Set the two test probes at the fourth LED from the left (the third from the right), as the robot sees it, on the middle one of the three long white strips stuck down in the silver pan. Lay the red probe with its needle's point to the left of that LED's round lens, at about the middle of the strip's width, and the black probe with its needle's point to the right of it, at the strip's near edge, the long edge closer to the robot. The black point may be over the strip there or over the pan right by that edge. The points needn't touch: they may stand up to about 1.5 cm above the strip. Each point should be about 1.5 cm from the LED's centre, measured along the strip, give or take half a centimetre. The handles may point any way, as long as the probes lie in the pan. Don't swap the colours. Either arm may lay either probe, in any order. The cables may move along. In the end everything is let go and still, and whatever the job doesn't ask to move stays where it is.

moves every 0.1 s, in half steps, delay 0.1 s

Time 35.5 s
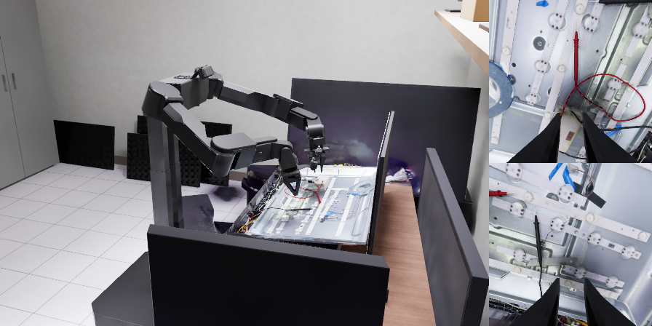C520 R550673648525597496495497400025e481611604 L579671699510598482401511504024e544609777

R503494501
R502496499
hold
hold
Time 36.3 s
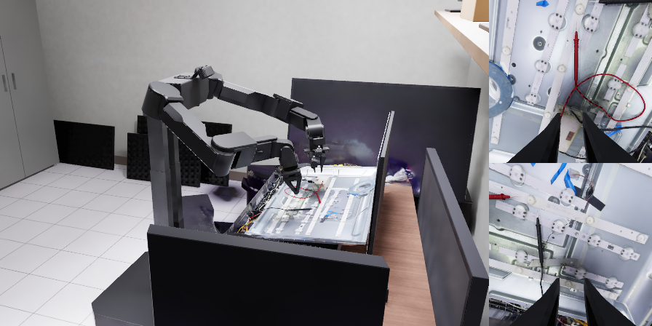C520 R551672648525597496495497400025e482611604 L579671699510598482401511504024e544609777

hold
hold
hold
hold
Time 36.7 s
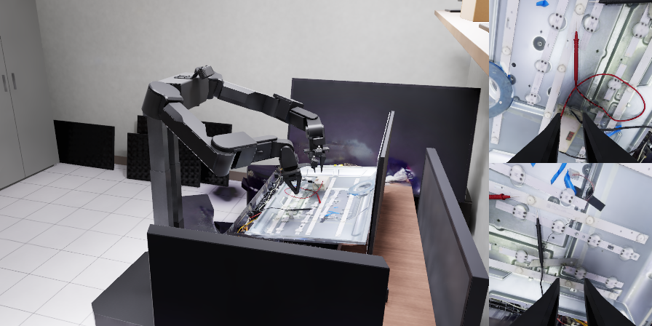C520 R551672648525597496495497400025e482611604 L579671699510598482401511504024e544609777

hold
hold
hold
hold
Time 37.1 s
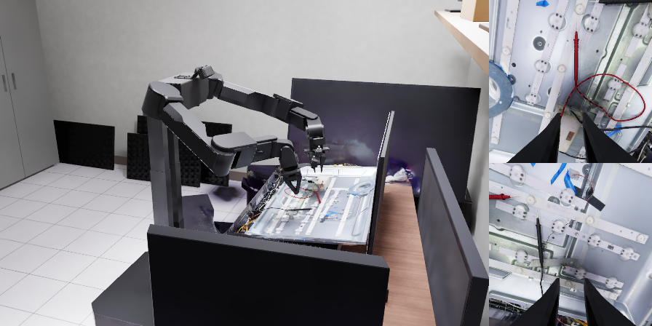C520 R551672648525597496495497400025e482611604 L579671699510598482401511504024e544609777

done
